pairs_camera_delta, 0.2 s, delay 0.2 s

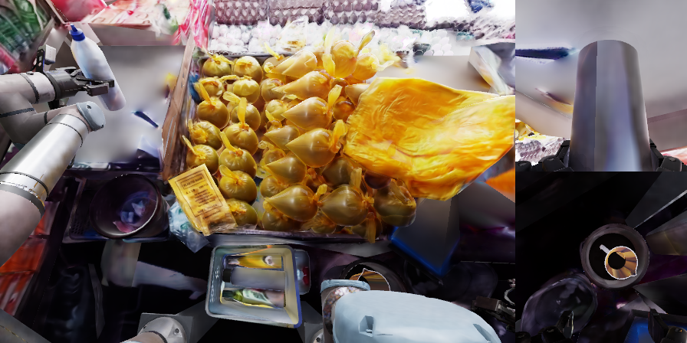R 581 358 581, 5 35 94, -84 -49 23, 79. L -513 -312 775, 39 -46 80, -87 -48 15, 77. Camera 821, -4 -38 -92

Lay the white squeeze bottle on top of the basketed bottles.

R: position x=+0 y=+0 z=+0 grip=-1 | L: position x=-1 y=-2 z=-7 rotation rx=+0.3 ry=-0.1 rz=+0.0 grip=-40
